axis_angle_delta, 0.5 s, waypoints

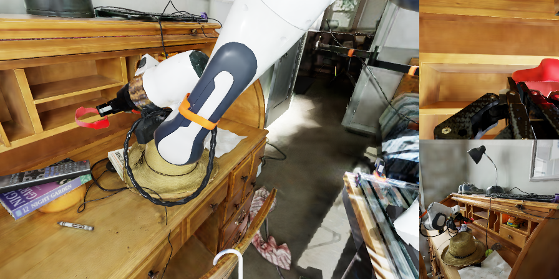R 814 11 202, 87 -16 -46, 18 98 0, 2. Camera 385 461 439, 24 -84 -48, -95 -31 6

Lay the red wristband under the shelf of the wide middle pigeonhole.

position: 1.0 0.5 0.7; rotation: -0.51 -0.86 0.00 1.4; gripper: 0.0
